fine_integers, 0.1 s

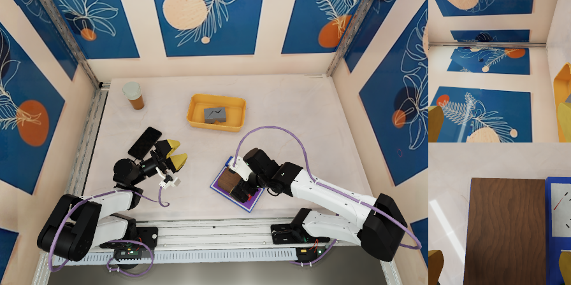R 166 -100 99, 28 46 -84, 83 -56 -3, 91. L 237 107 216, 44 -89 14, 6 -12 -99, 93. Camera -172 -12 961, 51 0 -86, -2 -100 -2
16608,-10008,9896,-24507,-12803,-6928,9128,23665,10684,21554,-4313,18119,-20836,9300

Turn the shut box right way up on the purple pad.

17443,-9450,9689,-24525,-12538,-7659,9232,23662,10683,21556,-4301,18114,-20830,9270
